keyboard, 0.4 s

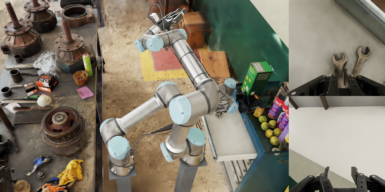R 207 735 1322, 75 -37 54, 38 -43 -82, 56. L 580 1542 1262, 0 100 0, -71 0 71, 15. Camera 2138, 0 73 68, 100 0 0

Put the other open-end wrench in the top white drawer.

L> a1 f4 w1 x14
